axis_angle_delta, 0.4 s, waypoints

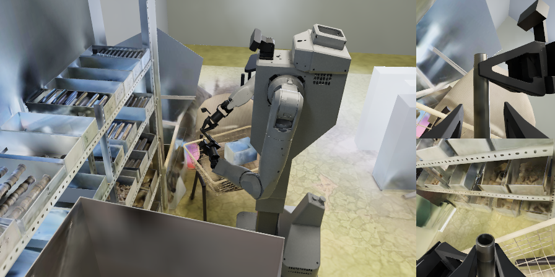R 428 -280 355, 66 52 -55, 33 -85 -41, 16. L 397 -243 323, 40 -87 29, -76 -14 63, 40. Camera 140 1575 1577, 11 -82 -56, -99 -14 0

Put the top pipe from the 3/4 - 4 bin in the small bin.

right position: -4.5 -3.6 -2.8; rotation: -0.79 0.43 0.43 12.0; gripper: 1.0
left position: -2.2 4.3 -0.7; rotation: 0.38 0.92 0.09 0.5; gripper: 4.0
